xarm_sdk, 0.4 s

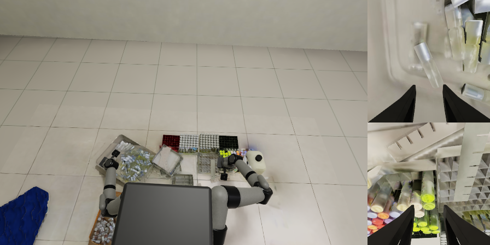R 438 -284 109, 26 -2 -97, 10 99 1, 35. L 404 515 60, 24 18 -95, -38 -89 -26, 33. Camera -159 -18 1471, 57 2 -82, 5 -100 2
right.set_servo_cartesian([438.2, -283.9, 109.2, 179.6, 14.9, 174.2])
right.set_gripper_position(334)
left.set_servo_cartesian([404.0, 514.7, 59.6, -164.7, -8.2, -25.6])
left.set_gripper_position(315)

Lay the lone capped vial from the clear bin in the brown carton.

right.set_servo_cartesian([438.1, -284.0, 109.1, 179.6, 14.8, 174.2])
right.set_gripper_position(329)
left.set_servo_cartesian([407.0, 512.2, 60.4, -164.7, -8.0, -26.1])
left.set_gripper_position(329)
